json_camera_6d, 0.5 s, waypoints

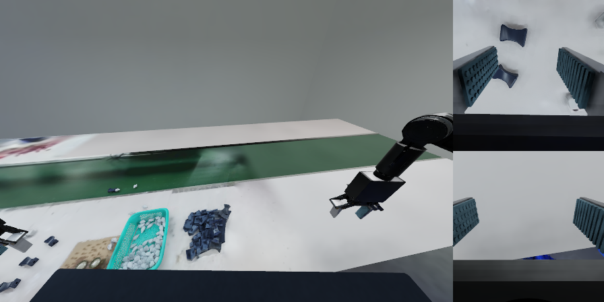R 448 244 479, 0 83 55, 100 3 -4, 84. L -700 322 415, -2 84 54, -99 7 -15, 58. Base. Camera 559, -1 -84 -54
{"right": {"position": [0.448, 0.244, 0.479], "rotation": [0.048, -0.552, 0.832, 0.999, 0.026, -0.040], "gripper": 0.084}, "left": {"position": [-0.700, 0.322, 0.415], "rotation": [0.164, 0.532, -0.831, -0.986, 0.074, -0.147], "gripper": 0.058}, "base": [0.000, 0.000, 0.000]}

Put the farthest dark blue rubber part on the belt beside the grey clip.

{"right": {"position": [0.448, 0.244, 0.479], "rotation": [0.048, -0.553, 0.832, 0.999, 0.026, -0.040], "gripper": 0.084}, "left": {"position": [-0.675, 0.364, 0.380], "rotation": [0.199, 0.525, -0.827, -0.980, 0.105, -0.169], "gripper": 0.059}, "base": [0.000, 0.000, 0.000]}
